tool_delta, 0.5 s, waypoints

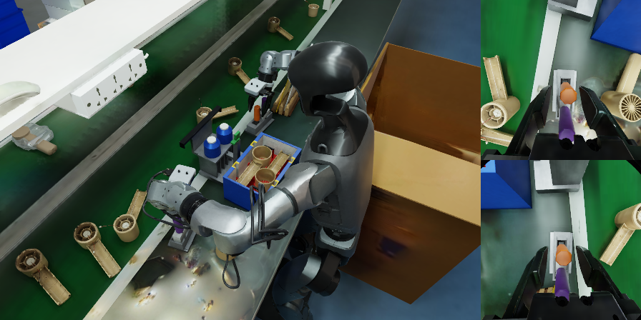R 53 716 877, -24 90 -36, -82 1 57, 43. L -144 717 485, 14 91 40, 95 -1 -30, 43. Camera 801, 0 74 67, 100 0 0

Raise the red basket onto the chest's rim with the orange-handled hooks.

R500500501500499500457 L501500501500500501457
